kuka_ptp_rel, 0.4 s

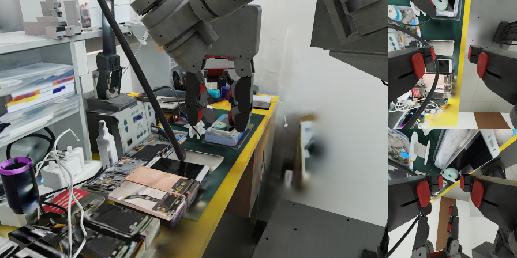R joints -3 97 103 34 24 77 50, 334 22 79, -42 54 -73, -79 -61 0, 63. L joints -152 -97 158 -111 -70 122 -25, 290 155 132, -1 0 -100, -100 -8 1, 106. Camera -9 860 438, 43 -81 -39, -88 -47 0

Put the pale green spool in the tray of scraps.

R: PTP_REL {A1 0.30, A2 -0.21, A3 0.20, A4 1.49, A5 0.48, A6 -1.45, A7 -0.56}
R: GRIP(40.1)
L: GRIP(105.6)
